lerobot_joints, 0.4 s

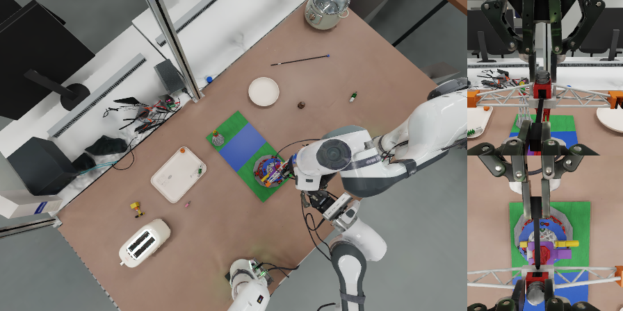R joints 20 10 44 -86 -9 94 -114, 305 1 415, 1 0 -100, 0 100 0, 20. L joints 9 -78 -82 -129 -6 136 -75, 218 3 382, 96 3 -27, 3 -100 1, 11. Camera 409 205 1181, 10 -9 -99, -68 -74 0
{"right_j1.pos": 20.0, "right_j2.pos": 10.3, "right_j3.pos": 44.3, "right_j4.pos": -86.4, "right_j5.pos": -8.6, "right_j6.pos": 94.1, "right_j7.pos": -113.7, "right_grip.pos": 24, "left_j1.pos": 8.6, "left_j2.pos": -77.9, "left_j3.pos": -82.4, "left_j4.pos": -128.5, "left_j5.pos": -6.5, "left_j6.pos": 136.0, "left_j7.pos": -75.3, "left_grip.pos": 13}

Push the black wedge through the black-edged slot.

{"right_j1.pos": 20.0, "right_j2.pos": 10.1, "right_j3.pos": 44.3, "right_j4.pos": -86.5, "right_j5.pos": -8.5, "right_j6.pos": 94.0, "right_j7.pos": -113.7, "right_grip.pos": 1, "left_j1.pos": 9.4, "left_j2.pos": -78.0, "left_j3.pos": -82.3, "left_j4.pos": -128.4, "left_j5.pos": -6.3, "left_j6.pos": 136.8, "left_j7.pos": -75.3, "left_grip.pos": 0}
